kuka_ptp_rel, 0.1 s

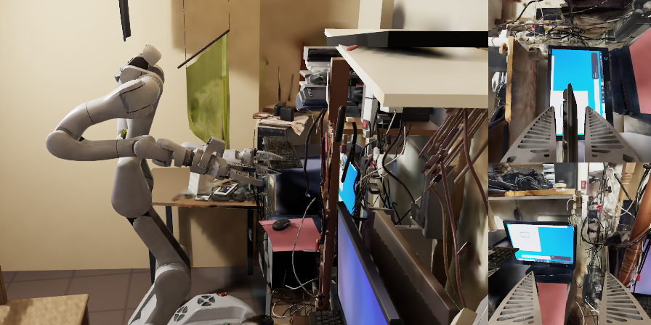R joints -143 4 9 -167 5 -23 8, 365 -255 330, 95 2 -32, 2 -100 0, 119. L joints 104 1 14 -122 96 -9 -3, 507 17 264, 93 -36 -7, -7 1 -100, 54. Camera 116 -1756 938, 13 93 -34, 99 -14 0

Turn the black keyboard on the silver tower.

L: PTP_REL {A1 -1.15, A2 2.35, A3 -2.85, A4 0.39, A5 -3.84, A6 -3.08, A7 -0.19}
L: GRIP(55.7)
